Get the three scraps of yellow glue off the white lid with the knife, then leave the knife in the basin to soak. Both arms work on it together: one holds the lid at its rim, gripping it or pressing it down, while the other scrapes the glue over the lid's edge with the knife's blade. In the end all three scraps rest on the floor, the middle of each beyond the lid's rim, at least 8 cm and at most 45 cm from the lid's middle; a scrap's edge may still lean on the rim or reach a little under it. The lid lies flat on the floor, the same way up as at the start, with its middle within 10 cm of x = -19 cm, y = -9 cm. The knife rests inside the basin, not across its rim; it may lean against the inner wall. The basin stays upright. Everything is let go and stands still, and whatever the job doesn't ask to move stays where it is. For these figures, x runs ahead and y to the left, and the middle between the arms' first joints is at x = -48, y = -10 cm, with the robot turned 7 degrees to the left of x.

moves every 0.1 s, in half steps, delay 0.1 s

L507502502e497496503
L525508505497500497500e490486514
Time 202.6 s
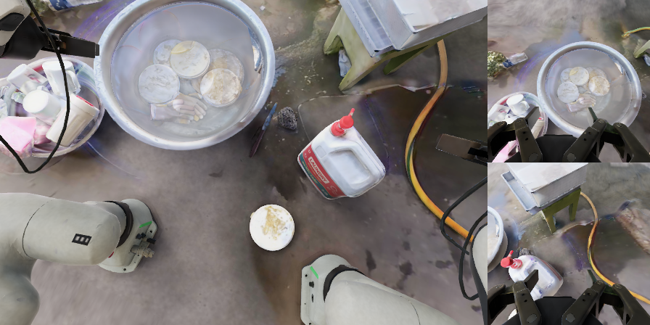C579 R603616282510588546596503474088e548569141 L418612334513586549596501473088e393570183

L555516510494502494500e476472532
L594526513488502489500e463452555
L639538516483502486500e452432584
L675550511478502484500e452416611
L707562499473504485500e462404637
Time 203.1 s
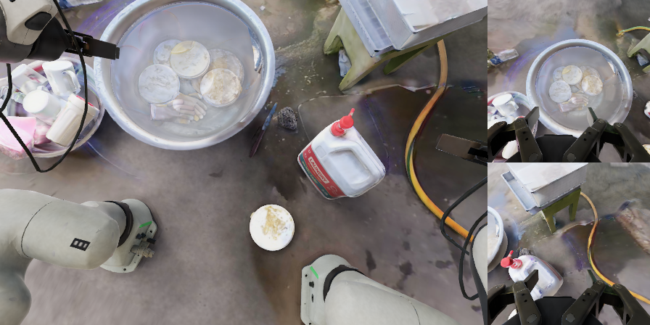C579 R603616282510588546596503474088e548569141 L430617335518588544596495473088e389566190

L731574482469504487500e480396659
L748584457464502490500e504396677
L760596427462500493500e532400687
L688570445472500496500e538428639
L689580419471500501500e562436636
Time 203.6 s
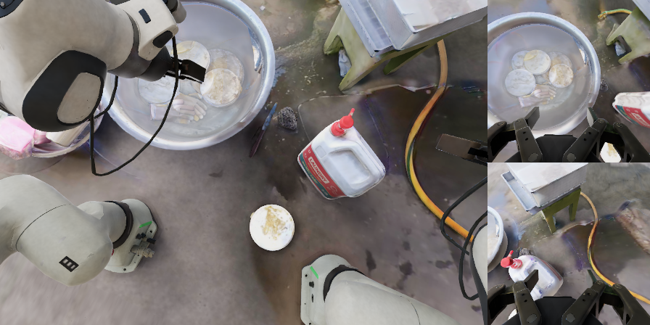C579 R603616282510588546596503474088e548569141 L471633326526593526594482473088e383551214

L693592385470498503500e586446631
L712614331466496506500e609454632
L661588365476498505500e593468599
L652604341476498510500e615476590
L636616316474496512500e634486574
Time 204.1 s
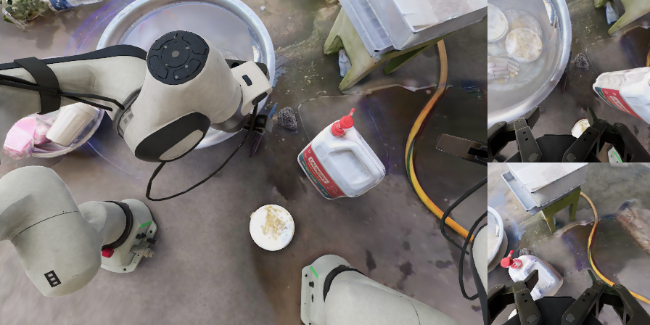C579 R603616282510588546596503474088e548569141 L502650303523597509595479476088e394542235

L628634270474494516500e653496562
L596602322481496512500e623500540
L576610311484494515500e631510525
L553612306486492517500e631520506
L534620283487492519500e633528491
